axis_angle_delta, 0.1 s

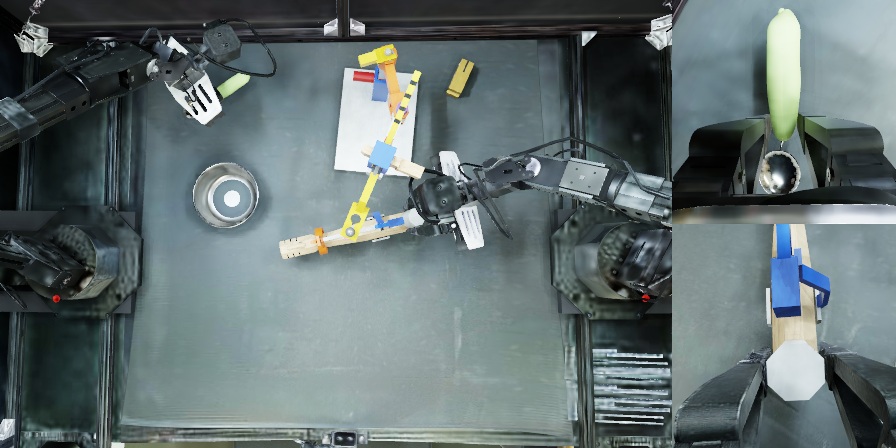R 68 -109 100, -23 70 -68, 97 24 -7, 28. L 301 238 36, 13 -20 -97, -82 -57 1, 17. Camera 1 -7 855, 8 2 -100, 0 -100 -2

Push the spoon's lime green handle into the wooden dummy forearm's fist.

right position: 0.0 0.0 0.0; rotation: -0.88 0.46 0.11 0.1; gripper: 0.0
left position: -2.0 -0.9 3.8; rotation: -0.53 -0.80 0.29 3.3; gripper: 0.0
